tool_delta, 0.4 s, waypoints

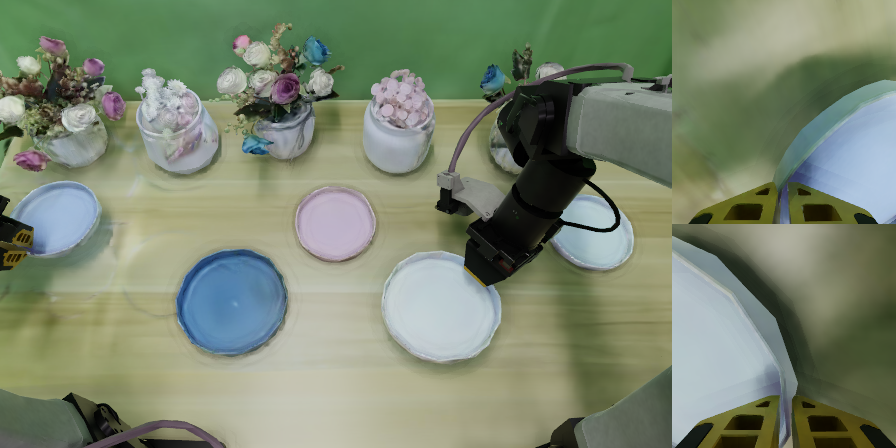R 178 550 228, -22 95 -23, 74 31 59, 4. L -400 530 258, 12 96 24, 38 -27 89, 2. Camera 589, -1 88 48, 100 1 0

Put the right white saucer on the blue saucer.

R503499481496503499496 L500500500500500500498
